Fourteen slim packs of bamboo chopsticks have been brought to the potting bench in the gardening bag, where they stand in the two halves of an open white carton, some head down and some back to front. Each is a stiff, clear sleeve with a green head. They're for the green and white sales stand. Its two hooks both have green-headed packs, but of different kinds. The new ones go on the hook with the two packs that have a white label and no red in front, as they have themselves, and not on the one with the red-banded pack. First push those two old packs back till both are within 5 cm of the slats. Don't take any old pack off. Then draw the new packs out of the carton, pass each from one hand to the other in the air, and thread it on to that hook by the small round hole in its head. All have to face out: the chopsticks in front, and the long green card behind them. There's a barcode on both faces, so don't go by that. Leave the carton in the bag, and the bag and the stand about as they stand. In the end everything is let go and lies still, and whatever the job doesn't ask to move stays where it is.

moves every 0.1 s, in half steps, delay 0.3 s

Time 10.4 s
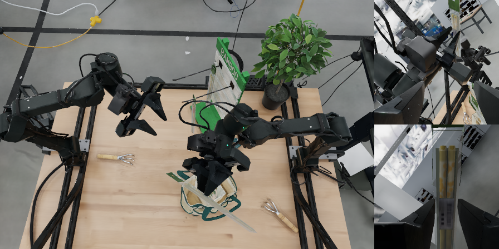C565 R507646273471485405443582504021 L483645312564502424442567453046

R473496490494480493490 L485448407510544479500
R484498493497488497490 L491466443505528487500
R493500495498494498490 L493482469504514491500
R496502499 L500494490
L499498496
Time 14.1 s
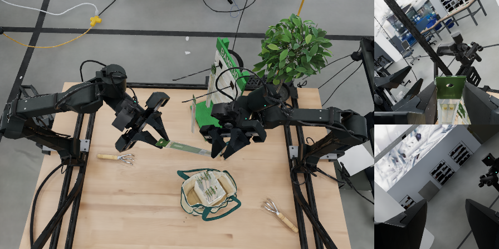C565 R521656299452485414431567527036 L486653313579516440441549435023

R509580504532534522500 L490558611465434537490
R508586506538534522500 L488554618468430532490
R511592512548534520500 L488550628477426524490
R514594515553532519500 L489546634484424518490
R516592515555526516500 L494540626490432510490
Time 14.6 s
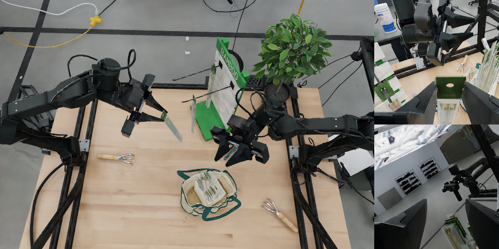C565 R524676300431494428433544560036 L483668340592536483479507403023

R518586514552522513500 L498532617493440506490
R513556511537514508500 L500520580498460502490
R508536508524508505500 L500512547498476502490
R503512505509502502500 L502504518500490500490
R500504502 L499498506
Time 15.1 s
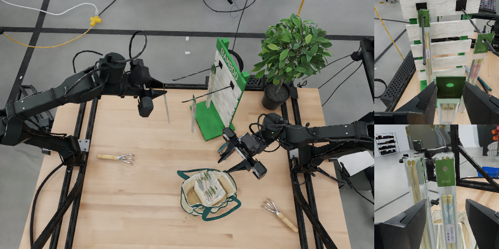C565 R528697303417512445445503583036 L480677369584545530533500406023

hold
hold
hold
hold
hold
